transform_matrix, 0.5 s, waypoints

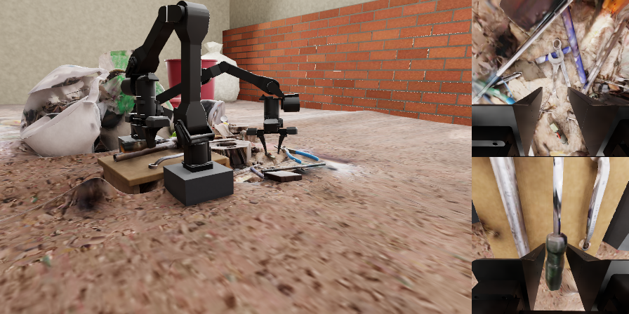R -62 -24 263, -7 -4 -100, 14 -99 3, 28. L 386 -101 189, -10 -19 -98, -73 68 -5, 40. Camera -360 -952 480, 54 80 -27, 83 -56 0
right matrix: 0.988 0.141 -0.066 -0.062 0.139 -0.990 -0.041 -0.024 -0.071 0.031 -0.997 0.263; gripper: 0.028
left matrix: -0.674 -0.731 -0.104 0.386 -0.709 0.680 -0.188 -0.101 0.208 -0.053 -0.977 0.189; gripper: 0.040

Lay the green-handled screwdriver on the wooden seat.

right matrix: 0.987 0.143 -0.067 -0.063 0.141 -0.989 -0.043 -0.024 -0.073 0.033 -0.997 0.251; gripper: 0.000
left matrix: -0.672 -0.731 -0.117 0.385 -0.705 0.680 -0.201 -0.103 0.227 -0.052 -0.973 0.170; gripper: 0.026
